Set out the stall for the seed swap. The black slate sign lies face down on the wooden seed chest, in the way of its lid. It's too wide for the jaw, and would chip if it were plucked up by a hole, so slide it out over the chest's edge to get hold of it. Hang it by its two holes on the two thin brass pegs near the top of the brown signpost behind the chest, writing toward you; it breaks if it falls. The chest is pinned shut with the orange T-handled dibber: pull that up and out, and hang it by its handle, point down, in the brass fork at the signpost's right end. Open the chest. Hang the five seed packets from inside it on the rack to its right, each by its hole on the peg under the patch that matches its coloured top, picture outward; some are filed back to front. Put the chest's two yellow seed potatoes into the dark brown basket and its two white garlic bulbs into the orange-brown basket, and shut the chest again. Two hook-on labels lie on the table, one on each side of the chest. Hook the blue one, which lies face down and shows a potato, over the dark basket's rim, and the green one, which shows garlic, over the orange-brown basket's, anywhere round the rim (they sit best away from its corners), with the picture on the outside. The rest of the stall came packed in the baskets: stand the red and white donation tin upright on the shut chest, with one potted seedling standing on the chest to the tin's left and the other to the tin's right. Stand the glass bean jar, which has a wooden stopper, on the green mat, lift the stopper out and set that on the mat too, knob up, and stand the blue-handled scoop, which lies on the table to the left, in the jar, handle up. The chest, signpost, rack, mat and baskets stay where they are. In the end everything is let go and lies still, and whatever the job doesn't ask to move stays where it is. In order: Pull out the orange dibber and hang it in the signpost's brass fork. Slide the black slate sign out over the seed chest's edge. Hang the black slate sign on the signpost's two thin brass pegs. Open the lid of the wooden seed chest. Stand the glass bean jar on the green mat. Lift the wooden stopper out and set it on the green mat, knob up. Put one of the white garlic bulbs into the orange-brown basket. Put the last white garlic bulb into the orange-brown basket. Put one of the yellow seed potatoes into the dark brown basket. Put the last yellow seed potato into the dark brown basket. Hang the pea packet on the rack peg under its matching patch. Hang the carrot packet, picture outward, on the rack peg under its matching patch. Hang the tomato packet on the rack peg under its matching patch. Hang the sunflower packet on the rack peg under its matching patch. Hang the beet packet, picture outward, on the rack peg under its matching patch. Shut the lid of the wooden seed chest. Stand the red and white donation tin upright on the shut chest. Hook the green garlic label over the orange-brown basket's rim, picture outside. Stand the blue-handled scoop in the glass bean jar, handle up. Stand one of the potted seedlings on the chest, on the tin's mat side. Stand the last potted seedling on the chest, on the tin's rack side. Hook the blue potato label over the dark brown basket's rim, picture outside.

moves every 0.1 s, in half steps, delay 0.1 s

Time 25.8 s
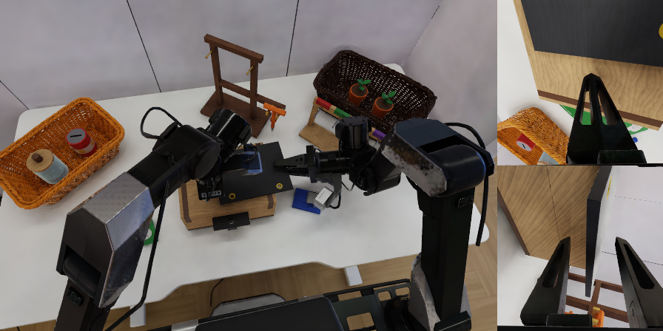C562 R517664335403525503475403495041 L479656327493594534516534408000

L493496503
L493496503
L493496505
L495498503
hold
hold
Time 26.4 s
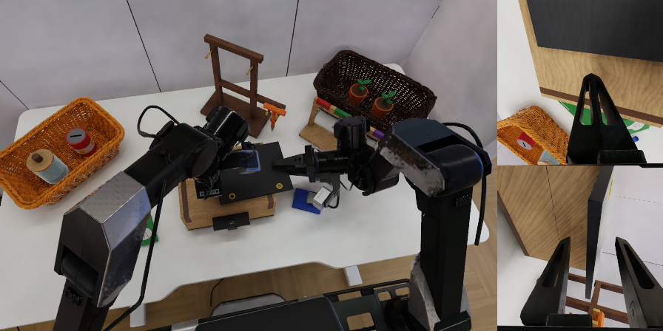C562 R516664335403525503475403494041 L478656327493594534517535408000

hold
R500500500500500500460 L500500500502498500540
R500500500500500500460 L500500500502498500540
R500500500500500500475 L500498500500500500540
R502504500498500498489 L502502500500500500540
R502504500498502498489 L502502500500500500536
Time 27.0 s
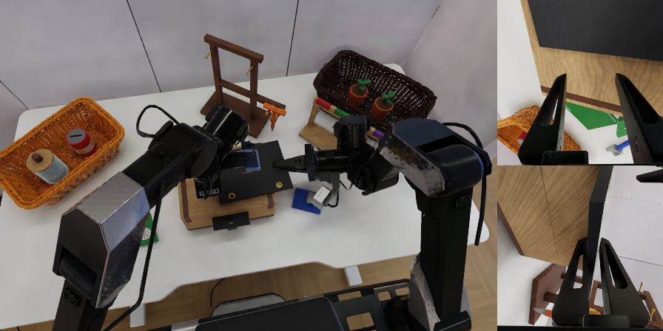C562 R516663336403524503476403493012 L478655327494594534517535408052

R502504498498502500489 L500502498500500500521
R502504498 L500500500500500500507
R502504500
R500504500
R500504500
